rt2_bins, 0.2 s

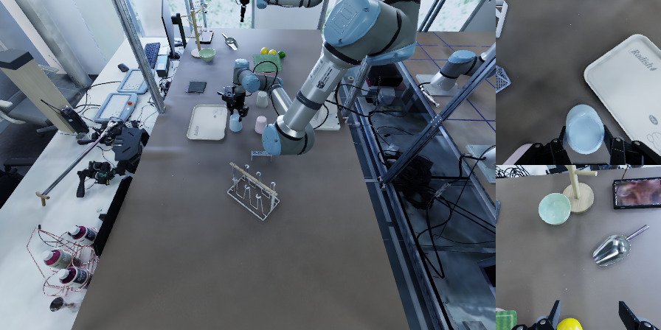R 496 -766 245, 15 7 -99, -3 -100 -7, 88. L 490 129 83, 13 20 -97, 82 -57 -1, 61. Camera 376 1125 1004, 3 -58 -81, -100 -4 -1

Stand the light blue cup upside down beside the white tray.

0 128 128 128 128 128 128 0 128 128 125 128 128 128 194
